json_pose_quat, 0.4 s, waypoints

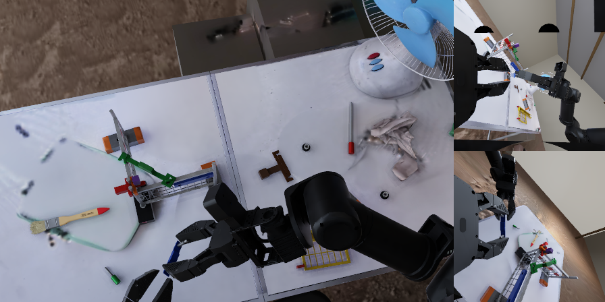R 300 78 156, 17 77 -61, 70 -53 -47, 71. L 265 122 135, 63 -77 -8, -73 -55 -40, 28. Camera 150 21 1112, 32 -11 -94, -33 -94 0
{"right": {"position": [0.300, 0.078, 0.156], "rotation": [0.369, -0.842, -0.314, -0.238], "gripper": 0.071}, "left": {"position": [0.265, 0.122, 0.135], "rotation": [0.157, 0.585, -0.446, 0.659], "gripper": 0.028}}

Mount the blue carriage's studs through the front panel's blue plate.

{"right": {"position": [0.293, 0.077, 0.147], "rotation": [0.379, -0.842, -0.311, -0.226], "gripper": 0.030}, "left": {"position": [0.258, 0.118, 0.129], "rotation": [0.152, 0.575, -0.447, 0.667]}}
